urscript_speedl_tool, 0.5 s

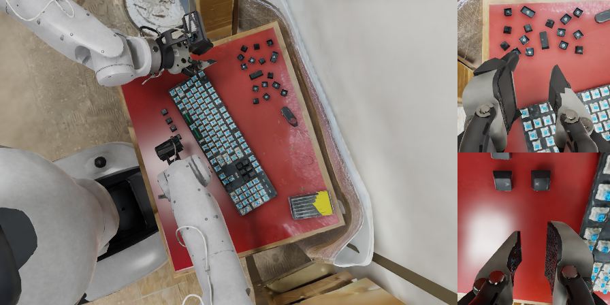R -89 1009 0, 1 100 1, 85 -1 52, 19. L -47 855 302, 79 57 23, 28 -1 -96, 23. Camera 1068, 0 100 7, 100 0 0

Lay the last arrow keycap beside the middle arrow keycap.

speedl(in_tool([-0.114, 0.106, 0.018, 0.02, -0.01, 0.00]), a=5) # right
rq_move(216) # right
speedl(in_tool([0.000, 0.000, 0.000, 0.00, 0.00, 0.00]), a=5) # left
rq_move(207) # left
